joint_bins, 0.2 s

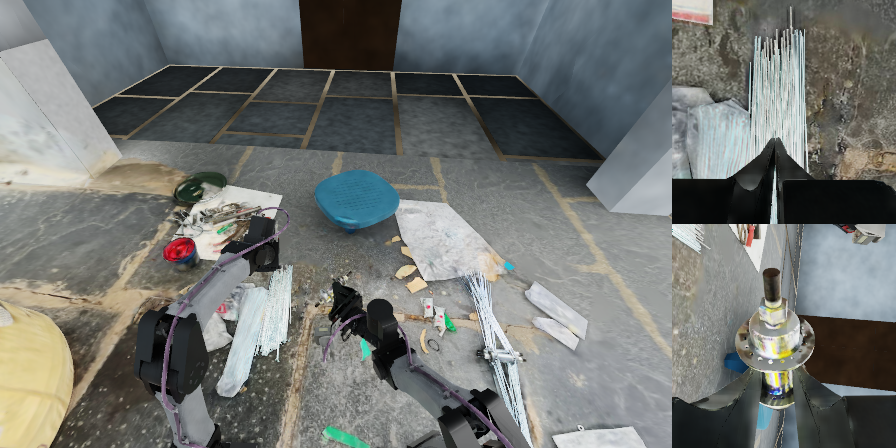R joints 25 79 30 39 -25 -93, 358 -36 207, 62 77 -15, 12 10 99, 23. L joints -12 108 92 -36 -9 -12, 471 170 160, 63 3 -78, 6 -100 1, 0. Camera -44 -53 876, 70 2 -71, 3 -100 0

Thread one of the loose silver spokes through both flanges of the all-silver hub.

128 127 128 127 128 128 0 128 130 126 133 128 128 0
